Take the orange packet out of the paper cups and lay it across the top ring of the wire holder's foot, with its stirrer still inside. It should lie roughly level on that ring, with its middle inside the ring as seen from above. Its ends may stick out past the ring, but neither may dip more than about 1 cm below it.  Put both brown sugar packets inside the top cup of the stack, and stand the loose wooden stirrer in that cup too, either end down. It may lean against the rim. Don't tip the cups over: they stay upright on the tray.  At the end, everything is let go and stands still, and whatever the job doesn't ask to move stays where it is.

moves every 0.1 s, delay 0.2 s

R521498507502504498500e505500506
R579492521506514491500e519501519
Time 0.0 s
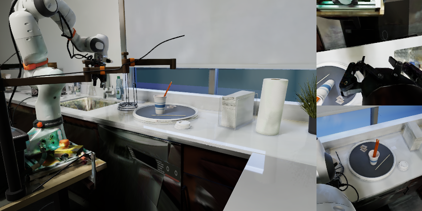C513 R396548600485599493428494569084e361440503

R661483528511527482500e539505535
R646486523509524485500e538505534
R602493514504516492500e532505529
R638492504505522486500e544510534
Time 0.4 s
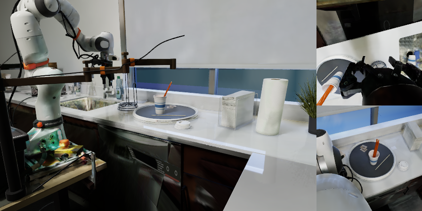C513 R426544605498600505440495580084e365440506

R605492506504516487500e534508526
R667483483506525479500e550514529
R624488484503519485500e539512524
R646485466503522482500e547516523
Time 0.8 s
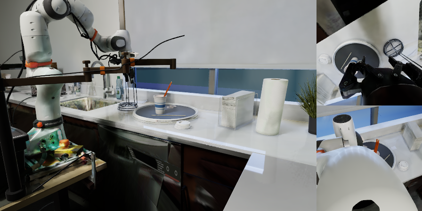C513 R460541603513599510455497589084e375442512

R600491477501515488500e536513517
R588491477501514489500e532513514
R552495491501508493500e522509510
R530496500500505496500
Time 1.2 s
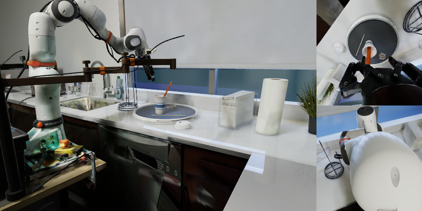C513 R495538592529595509472500596084e384444516

R515497504500503498500
R509497504
R507497503
R507498502
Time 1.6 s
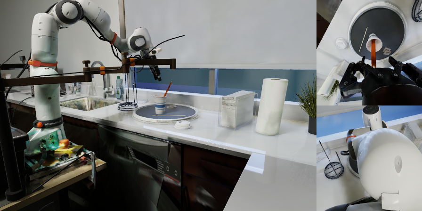C513 R501537591532594509475500597084e388446518

R506499501
R505500500
R503501499
hold
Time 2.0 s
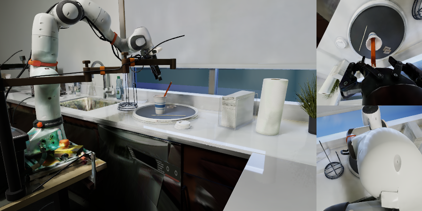C513 R502537592533594508476500597084e389446518

hold
R498499500
R498499499
R498499499
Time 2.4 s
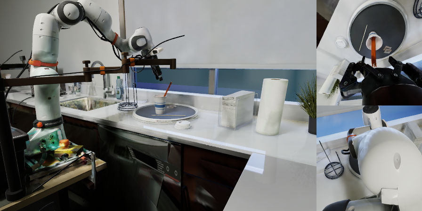C513 R503537592533594508476500597084e389447519

R498499499
R498499499
hold
hold
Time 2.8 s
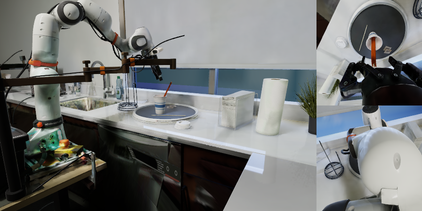C513 R503537592533594508476500597084e390447519

hold
R506505501
R513510503500501500500
R522516505
R529521506500502500500
R527519506
R527519507
R526516508501502499500
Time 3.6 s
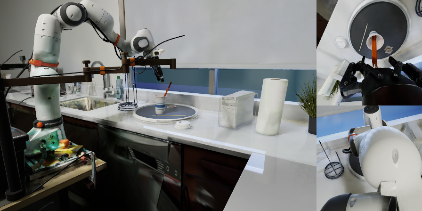C513 R507541592532594507478501597084e393449521

R524514508
R522512508
R520511507
R519509506
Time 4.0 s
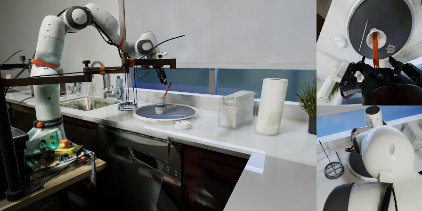C513 R512545593532595506479501598084e398452524

R518508506
R517508506
R516508506502501498500
R514508505
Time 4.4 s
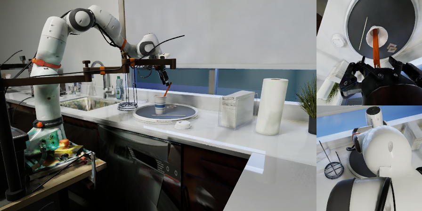C513 R515547594532595505480501598084e400454525

R512506505502501498460
R510504504502500498460
R509503504501500498460
R508502504501500498460
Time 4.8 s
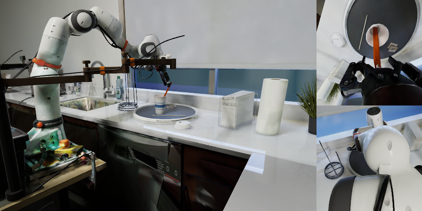C513 R516548594532595505480501598068e402455526

R508503503501500498460
R506503503501500499460
R504503503501500499460
R502501503501500500463
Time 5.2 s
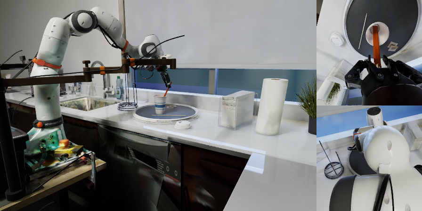C513 R518548594533594506481501598038e402455527

R500500503501499500471
R498499502500500500476
R498500501500500501476
R498500500500500501476
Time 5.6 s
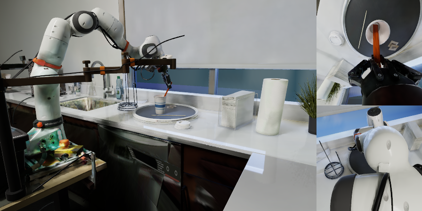C513 R519549595534594506480501598025e403456527

hold
hold
hold
hold
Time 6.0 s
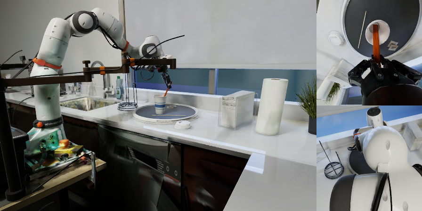C513 R519549595534594506481500598025e403456527

hold
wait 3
R498486499500499499490
R497472499500499497490
R495450499501499495490
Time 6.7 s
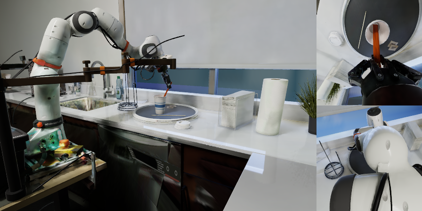C513 R519548595533594506481500598025e402455527

R492432497501499494490
R489420495501499493490
R488416493500500492490
R480428493501503495490
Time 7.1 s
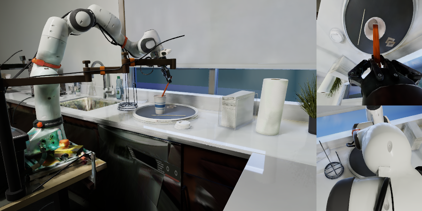C513 R518533597538592509481498598025e398452524

R473443494501506499490
R465474497503510505490
R461500500504514509490
R459519503506515512490
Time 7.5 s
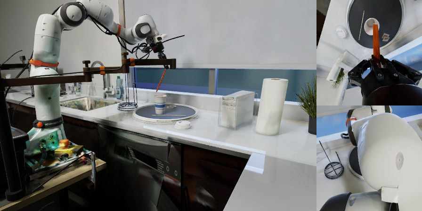C513 R512513596539591510484496599025e391448520

R457530503506516514490
R455532503507516515490
R454530502507516515490
R453528502507517515490
